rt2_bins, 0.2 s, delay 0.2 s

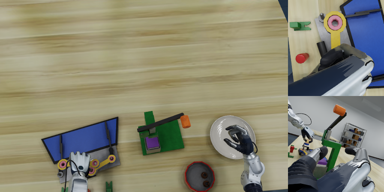R 289 -237 221, 17 95 27, 91 -26 32, 28, tips 12 74 136, 13 115 135, -1 78 86, -15 79 84, -29 84 78. L 236 292 110, 6 27 -96, 100 -5 5, 15, tips -4 85 130, -7 114 131, 4 82 83, 18 84 81, 32 88 73. Camera 71 45 1030, 43 0 -90, -5 -100 -2

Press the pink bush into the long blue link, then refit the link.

0 128 128 128 128 128 128 173 128 128 128 128 128 128 128 128 128 128 128 128 128 128 128 124 132 125 128 129 134 255 128 128 128 128 128 128 128 128 128 128 128 128 128 128 128
